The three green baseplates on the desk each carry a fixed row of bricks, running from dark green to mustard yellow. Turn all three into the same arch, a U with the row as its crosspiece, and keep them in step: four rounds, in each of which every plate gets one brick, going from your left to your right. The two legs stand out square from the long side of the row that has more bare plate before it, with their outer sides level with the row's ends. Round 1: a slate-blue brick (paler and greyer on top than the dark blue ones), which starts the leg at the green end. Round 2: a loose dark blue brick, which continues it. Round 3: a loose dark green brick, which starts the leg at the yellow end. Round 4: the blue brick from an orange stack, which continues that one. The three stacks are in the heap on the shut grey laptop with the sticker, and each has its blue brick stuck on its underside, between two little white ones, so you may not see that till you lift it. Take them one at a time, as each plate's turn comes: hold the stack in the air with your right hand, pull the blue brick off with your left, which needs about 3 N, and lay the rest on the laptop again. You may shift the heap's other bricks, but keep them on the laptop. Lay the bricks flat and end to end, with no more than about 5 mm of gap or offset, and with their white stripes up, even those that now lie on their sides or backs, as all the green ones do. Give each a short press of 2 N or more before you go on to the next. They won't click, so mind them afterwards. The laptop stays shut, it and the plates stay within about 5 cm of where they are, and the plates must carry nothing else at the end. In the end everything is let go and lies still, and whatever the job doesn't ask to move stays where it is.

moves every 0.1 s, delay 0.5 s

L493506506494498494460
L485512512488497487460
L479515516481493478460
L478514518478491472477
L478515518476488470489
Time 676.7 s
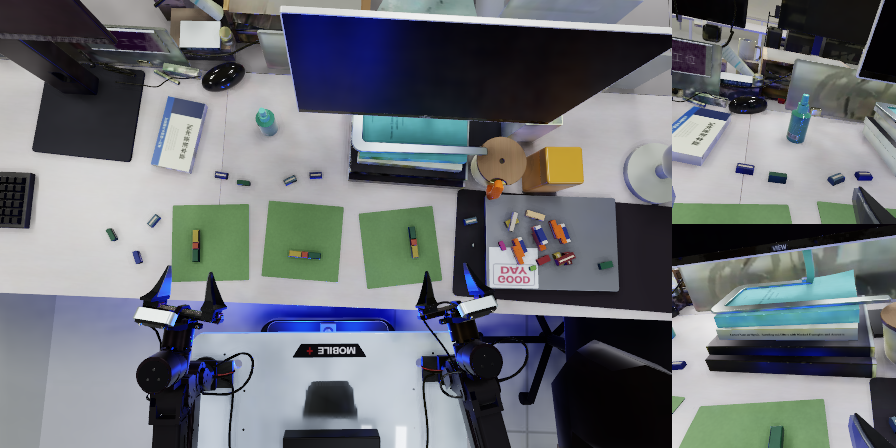C584 R564705245479508597597516519088 L433696244514498599597481486088

L478517517475486469500
L480517516476483470500
L480517514476480470500
L480517513476477472500
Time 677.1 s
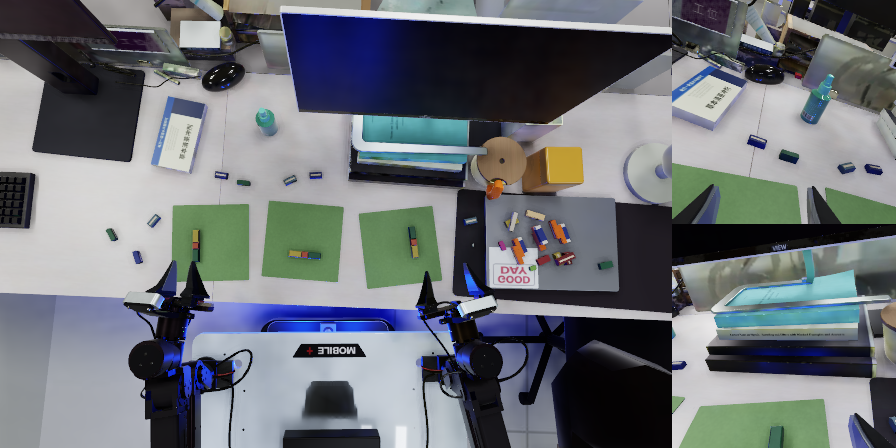C584 R564705245479508597597516519088 L426702248508516598592462499039

L479517512476475473500
L480517511477473474500
L480517510477471476500
L480517510477469477500
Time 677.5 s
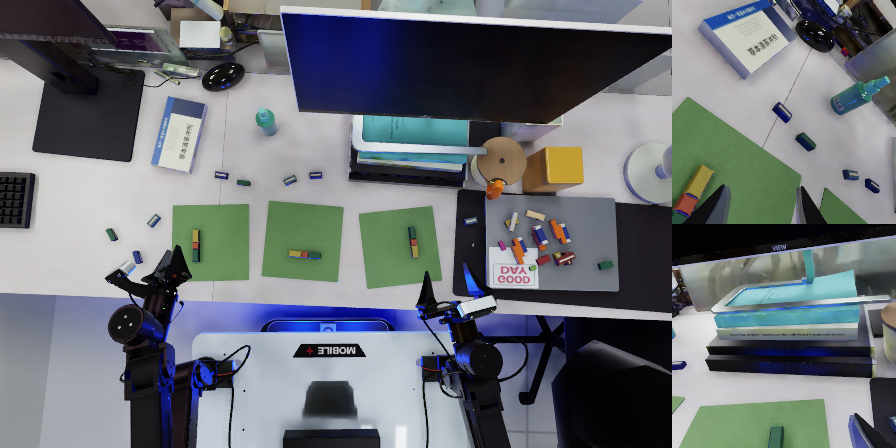C584 R564705245479508597597516519088 L418709256501549587565433536033

L479517509478468479500
L479518508478467480500
L480518508477466482500
L480519508477465484500
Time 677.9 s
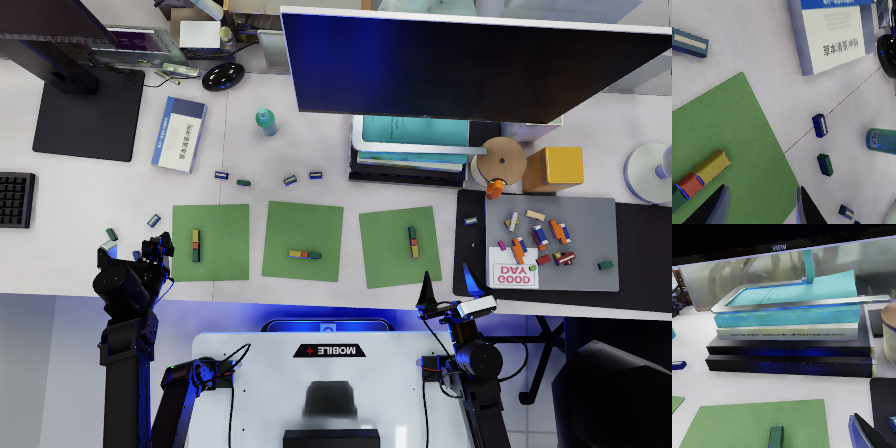C584 R564705245479508597597516519088 L411715262496574568525435572033

L480520507477464486500
L479522506476463488500
L478524506475463489500
L483524502479469492500
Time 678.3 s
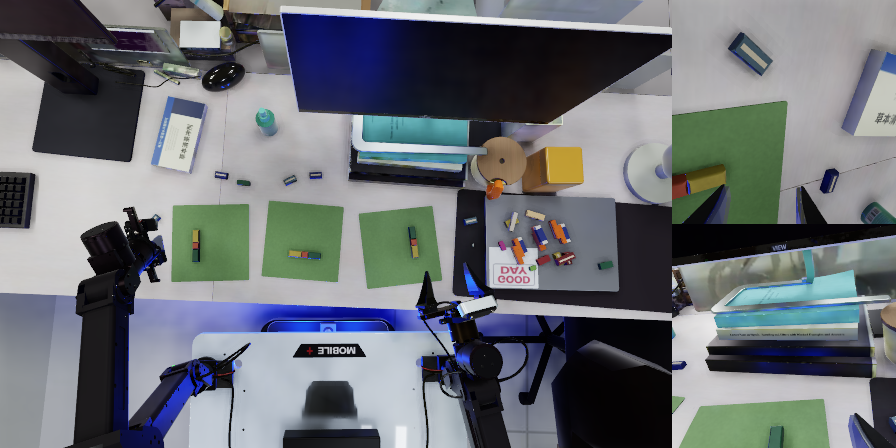C584 R564705245479508597597516519088 L403721268494591542479458588033

L489522497483475495500
L495511495490486497500
L498502494495494499500
L499497494498498500500
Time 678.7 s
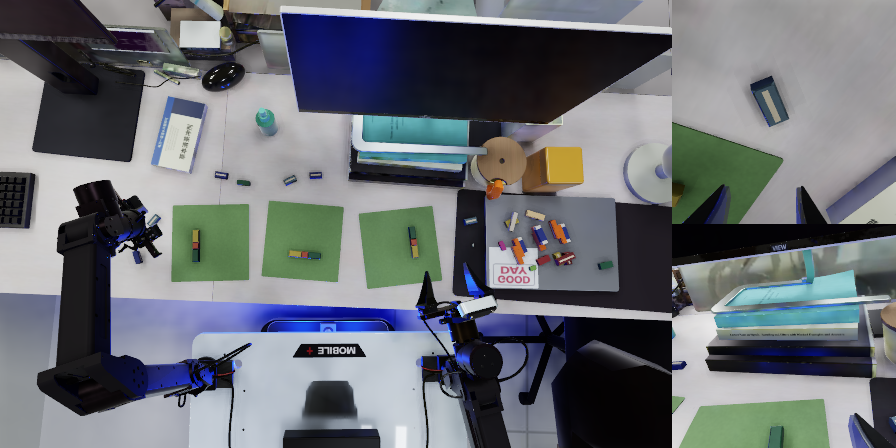C584 R564705245479508597597516519088 L396730274497599513438488577033

L500497495
L500498495
L500498495
L499498496
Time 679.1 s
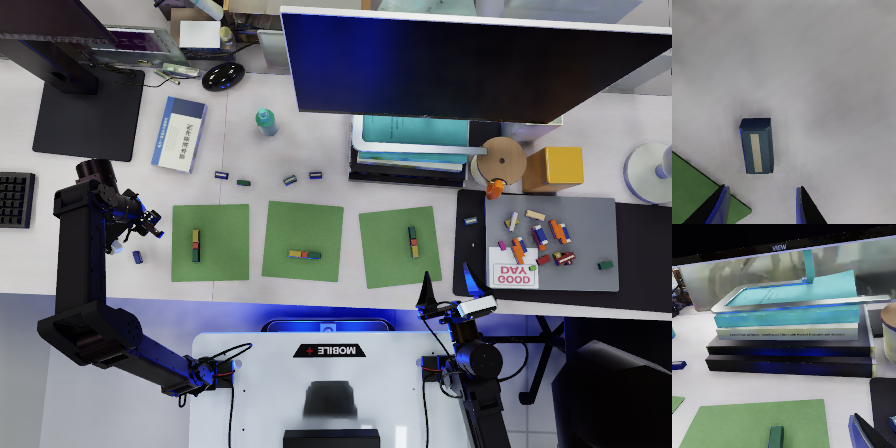C584 R564705245479508597597516519088 L393736275500600500423500564033

L499498497
L499498498
hold
hold
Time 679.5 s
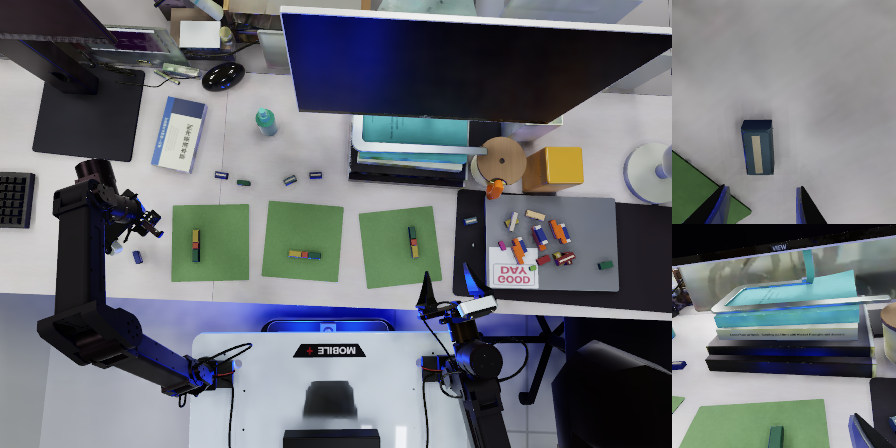C584 R564705245479508597597516519088 L393736275501600499423501563033

hold
hold
L500506498
L500512497501498500500
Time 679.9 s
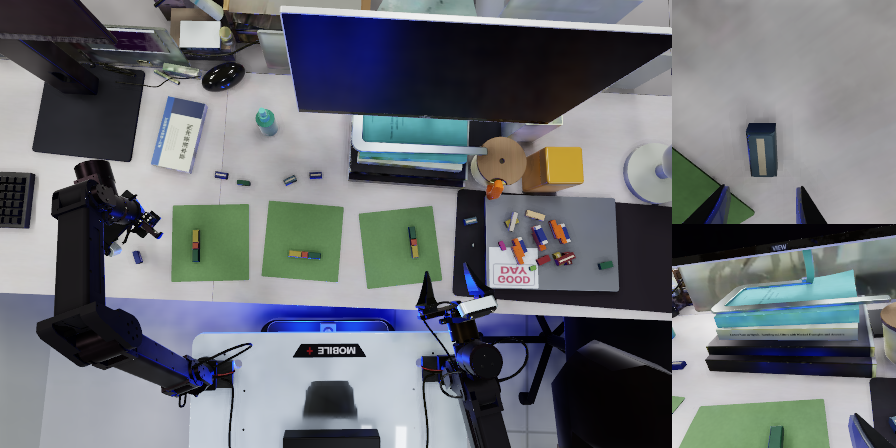C584 R564705245479508597597516519088 L393735274500600499423501563033

L499515498
L499515501
L499512503
L500511503
L500508503
L500507501
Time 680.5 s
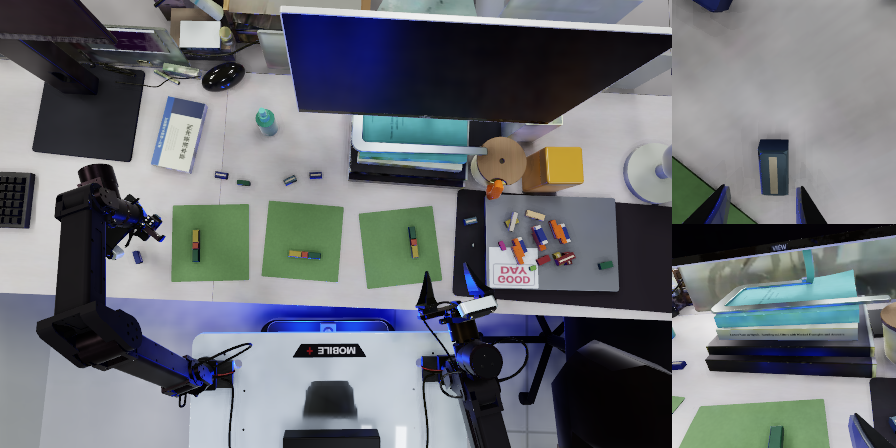C584 R564705245479508597597516519088 L393739272501600497422502562033

L500505501
L500504501
L500504501
L501504501
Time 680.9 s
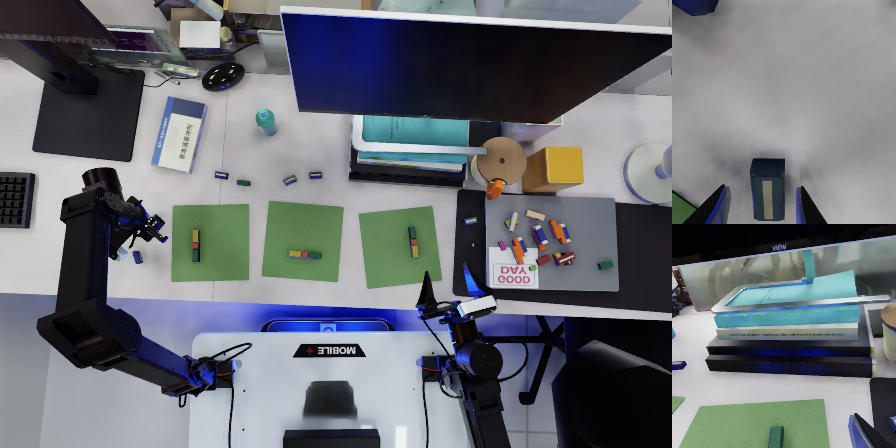C584 R564705245479508597597516519088 L393742272500600499421501562033

L501503501
hold
hold
hold
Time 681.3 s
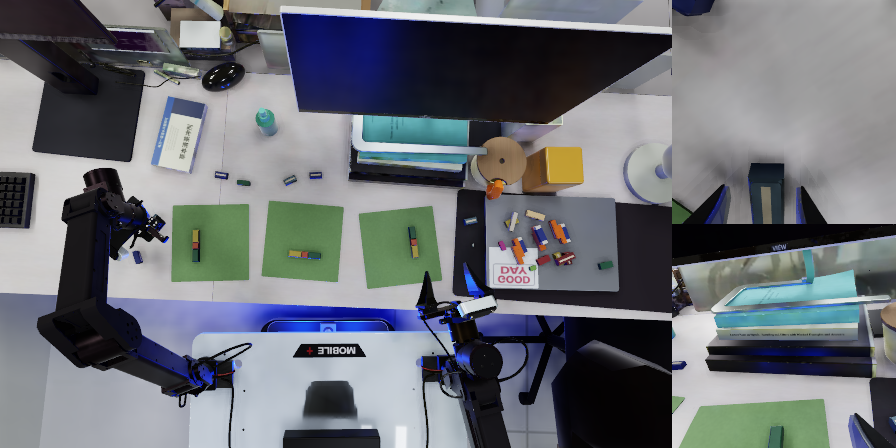C584 R564705245479508597597516519088 L393742272500600499421501562033

hold
L500500500500500500468
L500499500500500500468
L500499499500500500482
L500499499500500500487
L502489498500502500487
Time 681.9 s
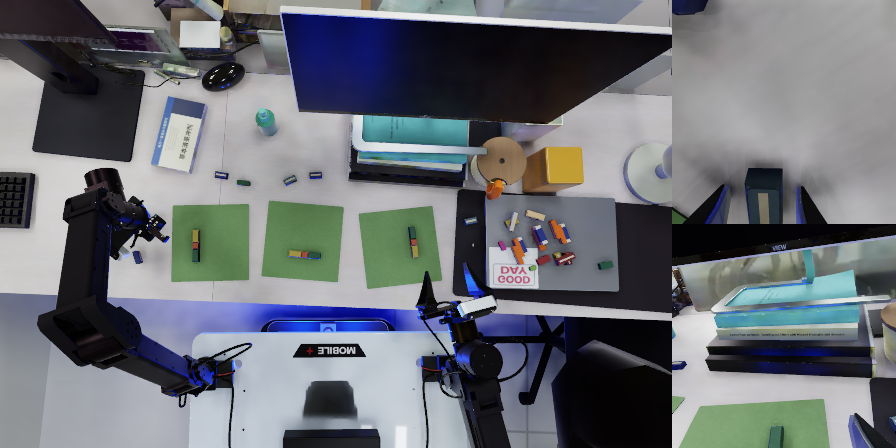C584 R564705245479508597597516519088 L392743272500600499421501562033

L505479497500504500487
L524473484500518500490
L542472473501531500490
L552482465500541500490
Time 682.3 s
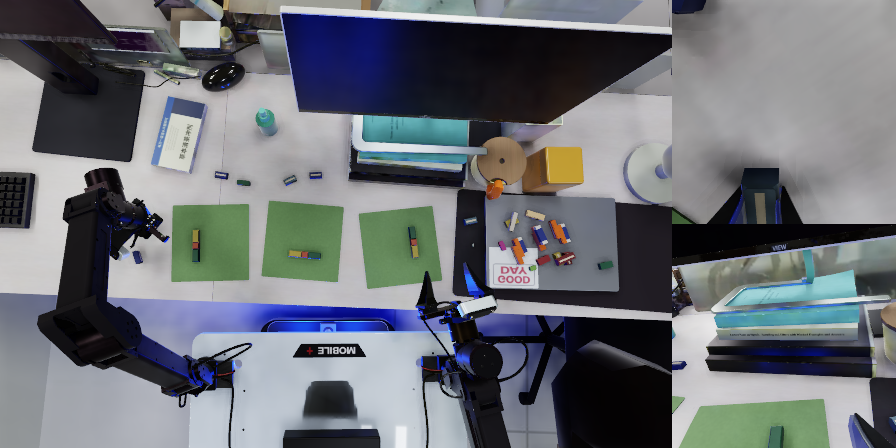C584 R564705245479508597597516519088 L393743272500600499421501562015

L550492466500544500490
L549500467501543500490
L549503468502541501490
L535507478502530501490
L520510487502519501490
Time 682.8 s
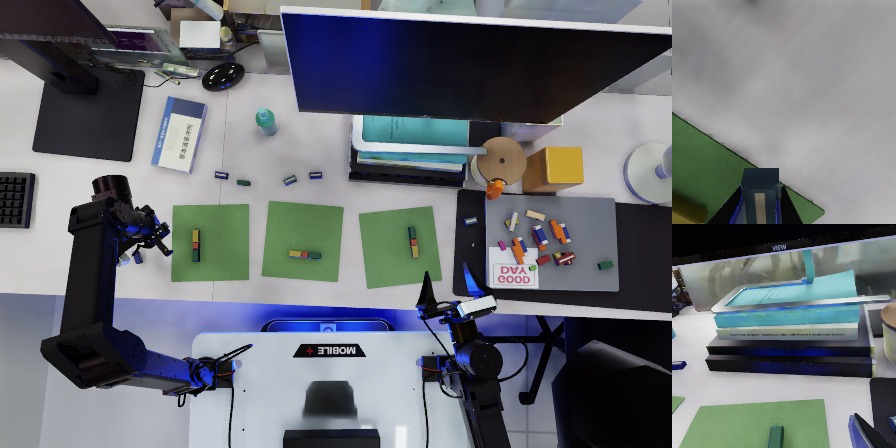C584 R564705245479508597597516519088 L406734263501600499444501583015

L506507497502508501490
L501501501502503501490
L499498503
L498498501
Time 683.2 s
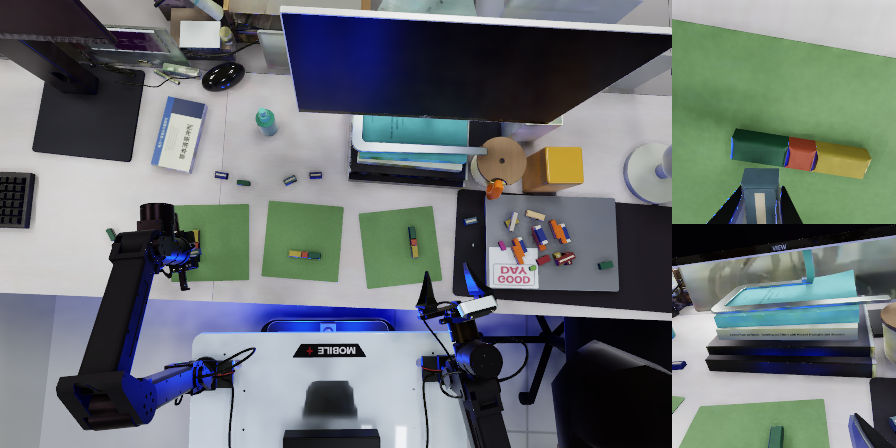C584 R564705245479508597597516519088 L425735250502600498491502600015

L498499501
L498499501
L498499501
hold
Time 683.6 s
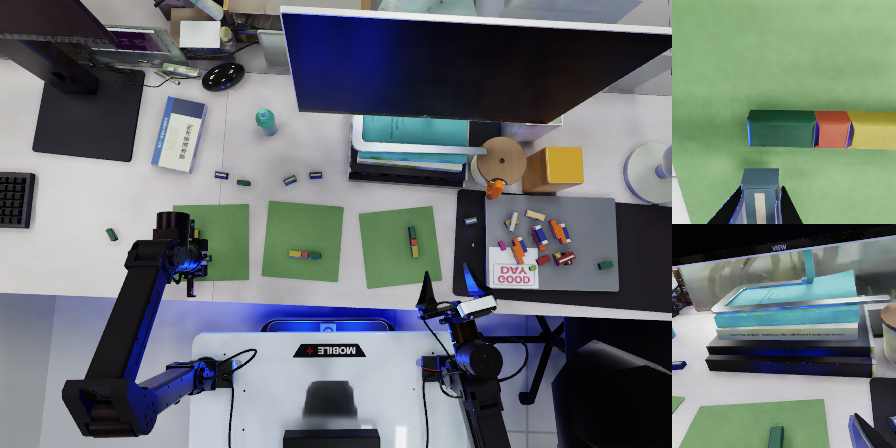C584 R564705245479508597597516519088 L426737249502600499497501600015

hold
hold
L501509501
L502518502501501501490
